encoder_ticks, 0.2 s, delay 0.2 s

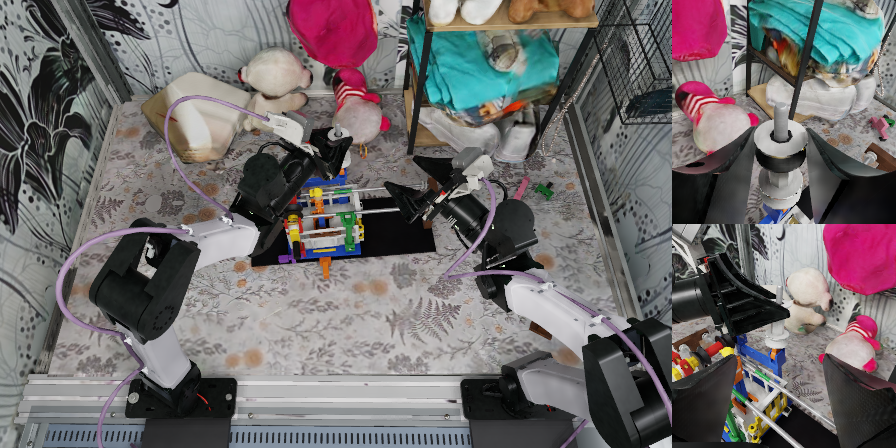R joints 21 69 27 56 -23 7, 325 -103 275, 69 69 22, 71 -70 -1, 71. L joints -32 101 52 59 6 -11, 432 14 243, 78 -60 16, -62 -77 14, 40. Camera -157 -10 963, 49 3 -87, 1 -100 -3
2285,2829,2355,2681,1784,2124,71,1688,3200,2638,2716,2121,1926,40

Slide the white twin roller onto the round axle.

2285,2829,2355,2681,1784,2124,71,1688,3199,2639,2705,2120,1926,71
